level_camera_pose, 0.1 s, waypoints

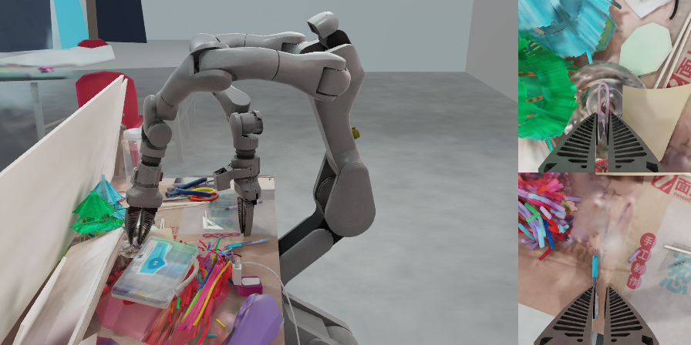R -42 802 1684, 0 100 0, -38 0 93, 18. L -363 802 1618, -23 97 -9, 87 24 43, 18. Base. Camera 845, 0 34 94, 100 0 0
R490701671500600500462500593018 L409701655477597491587524543018 B500500500

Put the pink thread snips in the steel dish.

R490701669500600500462500593019 L409701655477597491587524543000
